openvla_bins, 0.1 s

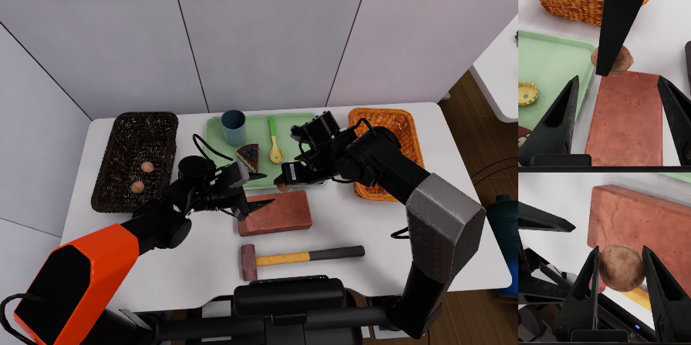R 57 28 658, -60 28 75, 78 2 62, 32. L 13 40 641, 91 -13 39, 29 87 -40, 59. Camera 766, 0 -42 -91

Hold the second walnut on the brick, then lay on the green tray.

128 128 128 128 128 128 0 135 127 131 128 128 128 165
